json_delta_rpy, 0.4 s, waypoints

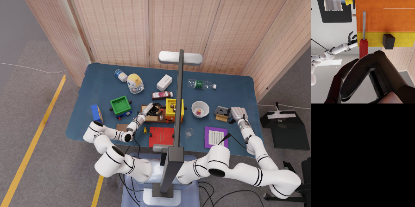R 351 -410 207, 12 41 -90, 99 -3 12, 29, tips -17 92 122, -33 117 147, -32 73 91, -46 74 76, -62 80 65. L 411 7 157, -1 -99 12, 100 -1 0, 14, tips 15 93 112, 41 109 144, 35 74 84, 48 75 70, 64 78 60. Camera -183 38 1301, 49 1 -87, 4 -100 1

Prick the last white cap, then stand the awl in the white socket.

{"right": {"position": {"x": 0.0, "y": 0.1, "z": 0.0}, "rotation": {"roll": 0.0, "pitch": 0.0, "yaw": 0.1}, "grip": 0.36, "thumb": {"thumb_x": 0.1, "thumb_y": 0.3, "thumb_z": -0.4}, "index": {"index_x": 0.0, "index_y": -0.7, "index_z": -0.2}}, "left": {"position": {"x": 7.3, "y": -19.5, "z": 82.9}, "rotation": {"roll": -0.6, "pitch": 0.5, "yaw": -0.4}, "grip": 0.00, "thumb": {"thumb_x": 0.0, "thumb_y": 0.0, "thumb_z": 0.1}, "index": {"index_x": 0.0, "index_y": -0.3, "index_z": -0.1}}}
